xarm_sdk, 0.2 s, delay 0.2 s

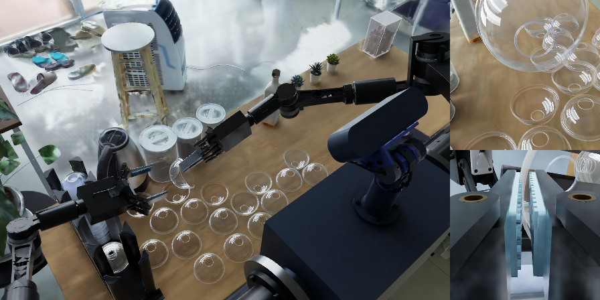R 480 54 296, 12 93 -34, 17 -36 -92, 4. L 498 135 273, -4 -97 -24, -98 9 -20, 83. Camera -120 393 1114, 53 -42 -74, -62 -79 0
right.set_servo_cartesian([479.8, 54.1, 296.1, -110.2, -11.5, -3.4])
right.set_gripper_position(39)
left.set_servo_cartesian([498.1, 134.7, 273.0, -140.8, -72.0, -133.2])
left.set_gripper_position(833)

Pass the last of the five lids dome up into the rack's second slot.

right.set_servo_cartesian([480.0, 60.2, 300.5, -109.9, -11.0, -3.5])
right.set_gripper_position(17)
left.set_servo_cartesian([497.1, 130.6, 271.1, -144.6, -79.9, -128.5])
left.set_gripper_position(850)
